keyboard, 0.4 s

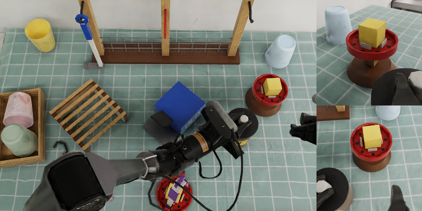R 324 654 263, 7 73 67, 100 -1 -9, 41. L 196 762 304, 83 25 50, 52 0 -85, 21. Camera 862, -2 91 41, 100 2 0

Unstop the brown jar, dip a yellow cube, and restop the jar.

R> x1 L> d1 r1 x13
